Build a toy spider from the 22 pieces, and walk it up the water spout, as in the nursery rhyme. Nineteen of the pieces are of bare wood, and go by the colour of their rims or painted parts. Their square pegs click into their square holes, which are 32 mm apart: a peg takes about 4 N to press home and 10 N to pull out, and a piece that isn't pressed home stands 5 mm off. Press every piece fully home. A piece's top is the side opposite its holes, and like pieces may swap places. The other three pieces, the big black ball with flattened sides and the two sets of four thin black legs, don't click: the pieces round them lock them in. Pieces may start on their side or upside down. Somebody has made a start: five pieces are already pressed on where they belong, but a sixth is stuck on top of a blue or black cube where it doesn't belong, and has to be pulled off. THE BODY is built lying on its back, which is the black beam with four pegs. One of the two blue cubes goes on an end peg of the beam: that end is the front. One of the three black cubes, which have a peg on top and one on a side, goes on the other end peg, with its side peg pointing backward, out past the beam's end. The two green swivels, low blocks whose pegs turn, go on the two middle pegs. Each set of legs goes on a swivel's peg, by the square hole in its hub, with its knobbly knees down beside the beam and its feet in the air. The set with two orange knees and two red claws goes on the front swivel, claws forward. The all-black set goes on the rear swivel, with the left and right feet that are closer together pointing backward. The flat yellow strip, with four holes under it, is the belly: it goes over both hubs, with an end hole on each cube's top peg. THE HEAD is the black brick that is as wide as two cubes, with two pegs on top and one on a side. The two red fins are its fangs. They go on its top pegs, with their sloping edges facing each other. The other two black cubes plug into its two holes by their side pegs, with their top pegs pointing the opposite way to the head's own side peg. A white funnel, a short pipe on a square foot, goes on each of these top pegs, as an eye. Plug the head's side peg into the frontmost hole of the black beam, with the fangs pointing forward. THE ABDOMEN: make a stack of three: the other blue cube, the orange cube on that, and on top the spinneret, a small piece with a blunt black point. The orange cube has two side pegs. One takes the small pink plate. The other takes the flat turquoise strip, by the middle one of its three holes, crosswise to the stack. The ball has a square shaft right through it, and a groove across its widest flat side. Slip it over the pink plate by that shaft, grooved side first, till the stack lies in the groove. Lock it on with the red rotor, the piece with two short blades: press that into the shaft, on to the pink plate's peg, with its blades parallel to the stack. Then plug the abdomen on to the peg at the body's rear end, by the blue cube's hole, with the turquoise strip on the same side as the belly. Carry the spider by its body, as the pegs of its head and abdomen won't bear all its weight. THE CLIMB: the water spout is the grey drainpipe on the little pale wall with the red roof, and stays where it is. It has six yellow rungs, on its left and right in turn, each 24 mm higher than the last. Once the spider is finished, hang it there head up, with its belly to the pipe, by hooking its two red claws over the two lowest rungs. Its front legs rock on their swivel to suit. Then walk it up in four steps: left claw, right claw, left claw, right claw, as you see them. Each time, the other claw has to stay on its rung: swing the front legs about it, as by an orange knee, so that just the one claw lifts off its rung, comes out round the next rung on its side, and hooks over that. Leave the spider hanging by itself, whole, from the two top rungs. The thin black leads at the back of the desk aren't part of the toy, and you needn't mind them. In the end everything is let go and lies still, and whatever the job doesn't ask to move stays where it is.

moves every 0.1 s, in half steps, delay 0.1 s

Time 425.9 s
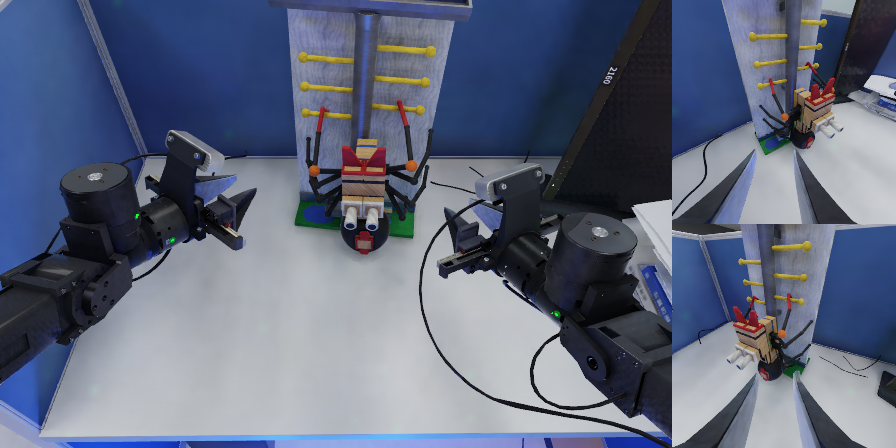C549 R541608355459517589591502542036 L472608364563520575577502436037

L529522549513502479500
L529516546515504479500
L527518539515506479500
L527518534517506477500
L524518524517506477500
